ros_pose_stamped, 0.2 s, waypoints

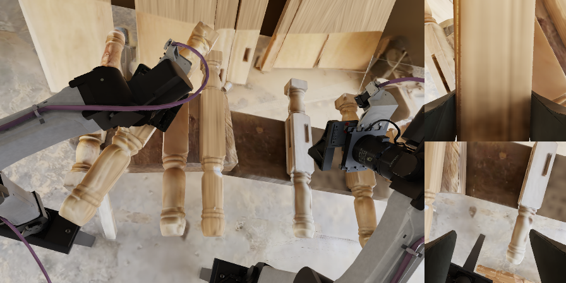R 302 -312 364, 63 30 -72, 42 -91 -1, 87. L 309 97 275, 69 -1 -72, -19 -97 -17, 66. Camera -10 -15 850, 44 -8 -90, 25 -95 21
right_pose: {position: {x: 0.3019, y: -0.3124, z: 0.3644}, orientation: {x: -0.906, y: -0.198, z: -0.364, w: 0.084}}
right_gripper: {position: 0.0868}
left_pose: {position: {x: 0.3091, y: 0.0967, z: 0.2748}, orientation: {x: -0.920, y: 0.122, z: -0.370, w: 0.045}}
left_gripper: {position: 0.0660}

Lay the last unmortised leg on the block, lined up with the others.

right_pose: {position: {x: 0.3019, y: -0.3124, z: 0.3636}, orientation: {x: -0.905, y: -0.199, z: -0.366, w: 0.086}}
right_gripper: {position: 0.0870}
left_pose: {position: {x: 0.3129, y: 0.1356, z: 0.2492}, orientation: {x: -0.926, y: -0.096, z: -0.360, w: 0.063}}
left_gripper: {position: 0.0248}
